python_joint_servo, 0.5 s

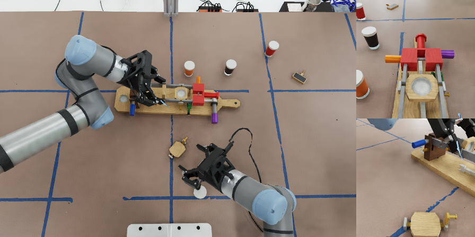R joints 7 -71 89 -20 64 28, 326 -62 48, 53 59 -61, 74 -67 0, 87. L joints -42 -139 -52 -167 -131 4, 548 25 85, -3 -68 -73, -100 5 0, 75. Camera 173 -11 813, 35 -2 -94, -2 -100 2
right.servo_j([0.125, -1.237, 1.557, -0.349, 1.111, 0.484])
right.gripper.move(0.087)
left.servo_j([-0.725, -2.429, -0.902, -2.919, -2.292, 0.073])
left.gripper.move(0.075)

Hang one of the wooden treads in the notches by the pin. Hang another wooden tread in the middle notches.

right.gripper.move(0.088)
left.servo_j([-0.723, -2.434, -0.886, -2.936, -2.291, 0.069])
left.gripper.move(0.035)
